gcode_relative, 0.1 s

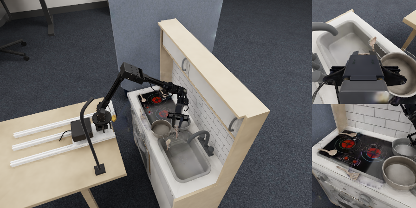R 318 -165 83, -43 -68 -60, -81 58 -8, 24. Camera 11 -735 864, 24 67 -71, 94 -34 0

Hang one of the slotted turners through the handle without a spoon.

G91 G1 X0.7 Y-1.1 Z-2.6 A0.0 B0.0 C0.0 S0.0
